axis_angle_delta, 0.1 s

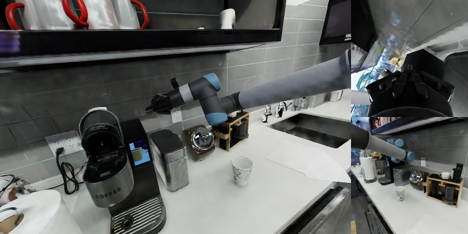R 710 481 556, 40 87 -30, 34 -44 -83, 1. Camera 161 547 702, 90 -29 -34, -35 -93 -12

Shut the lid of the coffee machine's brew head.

position: 0.5 5.6 3.3; rotation: 0.46 -0.17 0.87 10.9; gripper: 0.0
